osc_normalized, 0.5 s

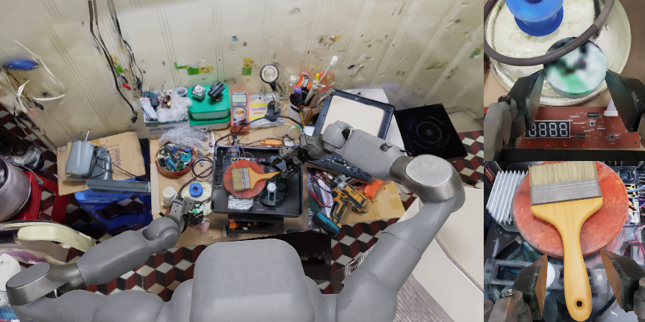R 504 -127 162, -4 64 -77, 100 7 0, 49. L 408 167 41, 51 -23 -83, -41 -91 1, 53. Camera 5 19 1322, 43 -3 -90, -5 -100 1

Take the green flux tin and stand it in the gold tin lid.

[-0.004, 0.074, -0.100, 0.000, 0.000, 0.000, -0.08, 0.048, -0.020, -0.046, -0.070, -0.151, 0.004, 0.08]
